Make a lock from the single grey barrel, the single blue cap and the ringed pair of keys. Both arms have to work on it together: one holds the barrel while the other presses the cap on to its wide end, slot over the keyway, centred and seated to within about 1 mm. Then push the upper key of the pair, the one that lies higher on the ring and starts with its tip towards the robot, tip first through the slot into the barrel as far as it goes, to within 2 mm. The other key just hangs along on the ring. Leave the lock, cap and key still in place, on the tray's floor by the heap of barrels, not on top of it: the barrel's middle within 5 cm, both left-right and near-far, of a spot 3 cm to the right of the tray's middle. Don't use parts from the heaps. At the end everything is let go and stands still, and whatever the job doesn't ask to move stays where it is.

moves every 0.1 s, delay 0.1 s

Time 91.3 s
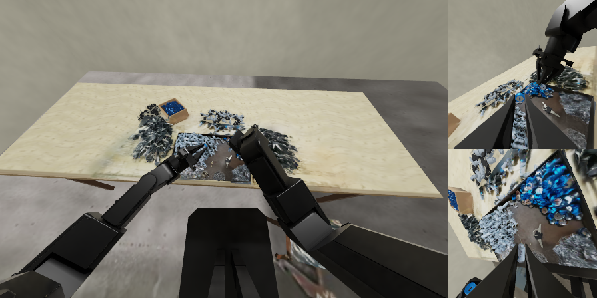C560 R510626320457583536570555455012e567606246 L483610312573503568565527429015e403591219

R508489501510504515490 L522496494504500503490
R505488500510503516490 L520496494504500503490
R506489500509504516490 L521495493505500502490
R508490500509504515490 L521496493504499502490
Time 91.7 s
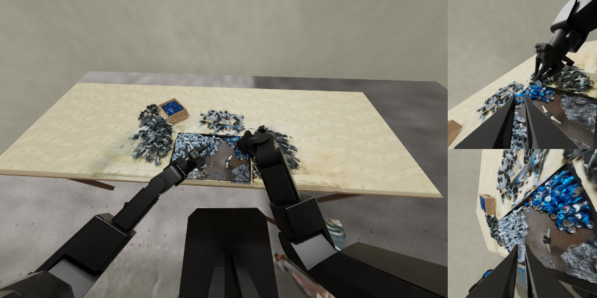C560 R513621322443566549555575464012e567608232 L490610311572502570565535432015e408594218

R508491501509504515490e501501474 L522497494504499503490
R508492501509503515490e503500477 L521496494504500503490
R511494501509503513490 L521495494504500502490
R515499501508504513490 L520495495505499503490
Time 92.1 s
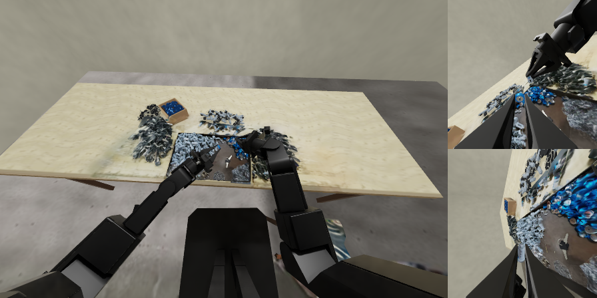C560 R514614324431542559535591477012e566609224 L496610311570502572564543436015e413598218

R512502499507503514490 L521496494504499502490
R511502500506503514490 L521496494503499502490
R510501501507504514490e503499489 L520497495504499503490
R508499502507504515490e503499491 L520495498504500502490
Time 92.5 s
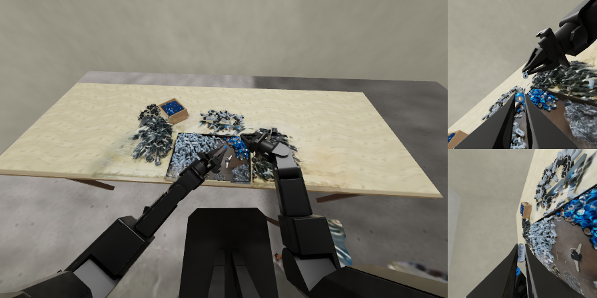C560 R519609326427517566515598492011e567609218 L503609310567501574564550441015e418600218

R508503500506502513490 L518497500502500502490
R508509499502502507490 L516498505
R504513498497501502490 L516498508
R500509497e508499498 L514499512
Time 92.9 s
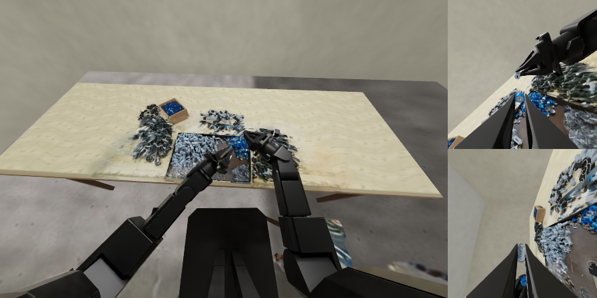C560 R521606327427500569501600501012e567609217 L509609310566501575563552443015e423603219

R500506498e509498498 L511498513
R499507496 L508499511
R498506497 L506500507
R499505498 L506500507
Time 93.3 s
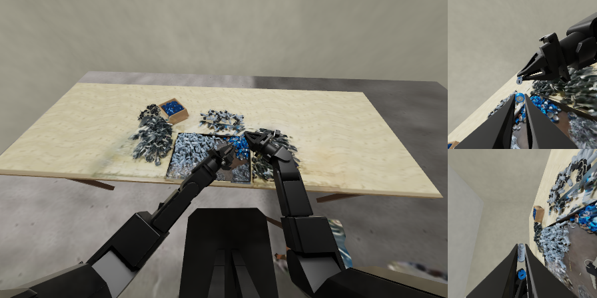C560 R522607327428500569501600500012e569609217 L512608314566500575564552444015e426604222

R499503498 L507500507
L508499509
Re509498501 L508499509
Re509498502 L507499507
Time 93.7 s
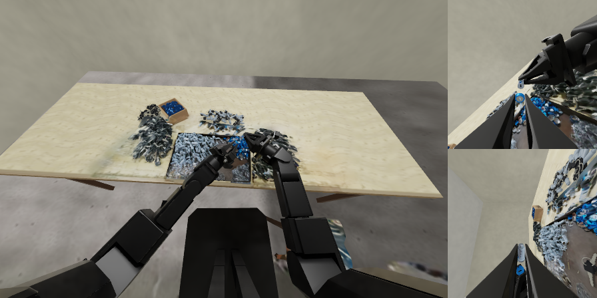C560 R521608326428500570499600499012e570609216 L514608316566500575564552444015e428604224

L504499505
R502500501 L503499503
R502499501 L502499503
L502499503
L502499503
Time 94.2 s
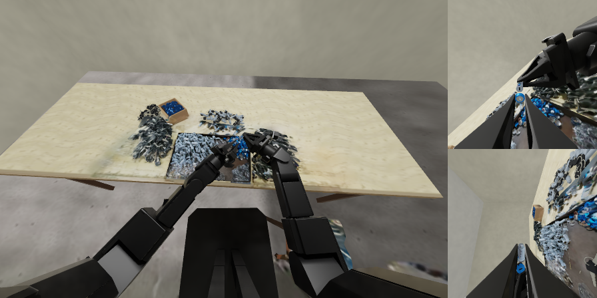C560 R521608326427501569500600499012e571609216 L514608316566500575564552443015e428605225

L502499503
hold
hold
hold
